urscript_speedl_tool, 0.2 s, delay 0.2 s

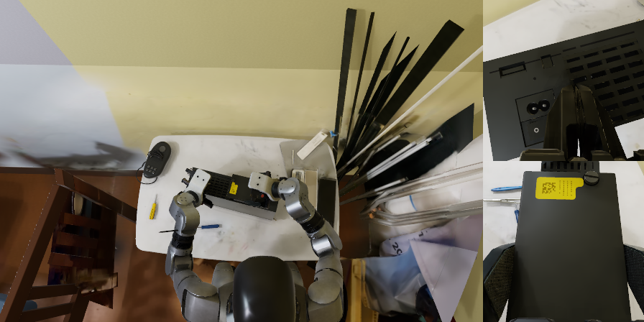R 14 965 241, -71 68 18, 25 0 97, 75. L -122 1008 273, 35 74 58, 86 0 -52, 0. Camera 1193, -1 94 33, 100 1 0

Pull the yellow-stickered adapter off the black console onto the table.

speedl(in_tool([0.002, 0.002, -0.003, 0.00, 0.00, 0.00]), a=5) # right
rq_move(70) # right
speedl(in_tool([0.000, 0.000, 0.000, 0.02, -0.01, 0.00]), a=5) # left
rq_move(255) # left
